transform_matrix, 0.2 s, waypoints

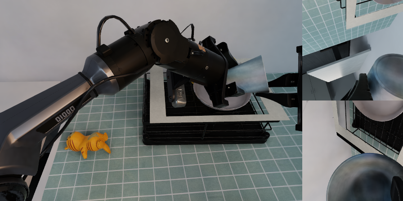R 283 -188 305, 63 47 -62, -71 1 -71, 9. L 313 -134 311, 25 -79 -57, 93 2 37, 58. Camera 19 34 577, 67 3 -74, 0 -100 -4
right matrix: 0.330 -0.707 0.625 0.283 -0.880 0.010 0.475 -0.188 -0.342 -0.707 -0.619 0.305; gripper: 0.009
left matrix: 0.278 0.929 0.246 0.313 0.618 0.023 -0.786 -0.134 -0.735 0.370 -0.568 0.311; gripper: 0.058

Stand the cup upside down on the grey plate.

right matrix: 0.331 -0.707 0.625 0.283 -0.880 0.008 0.475 -0.188 -0.341 -0.707 -0.619 0.305; gripper: 0.024
left matrix: 0.277 0.929 0.245 0.313 0.617 0.023 -0.786 -0.134 -0.736 0.369 -0.567 0.311; gripper: 0.054
